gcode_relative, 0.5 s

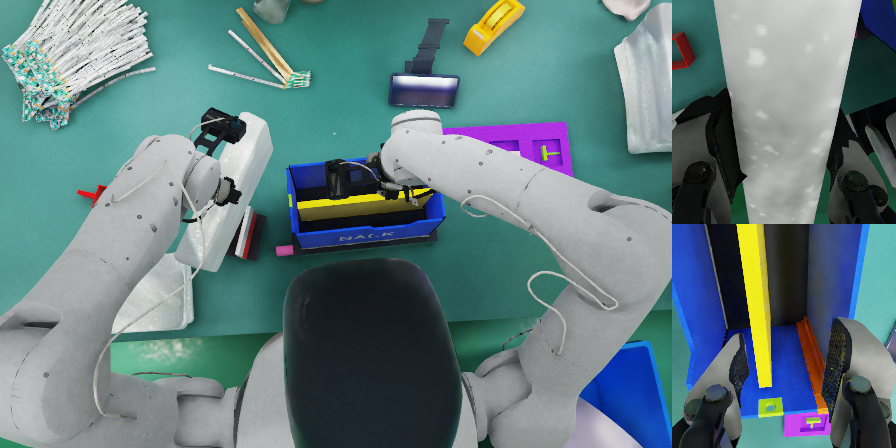R 395 -85 260, 7 15 -99, 100 4 8, 46. L 373 209 326, 13 -4 -99, -44 -90 -2, 46. Camera 147 17 1279, 16 -1 -99, -6 -100 0

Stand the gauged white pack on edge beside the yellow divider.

T1 G91 G1 X26.8 Y-35.9 Z14.1 A9.8 B-4.1 C-1.6 S59.9
T2 G91 G1 X23.8 Y-44.8 Z36.5 A1.6 B-1.1 C-11.5 S25.3
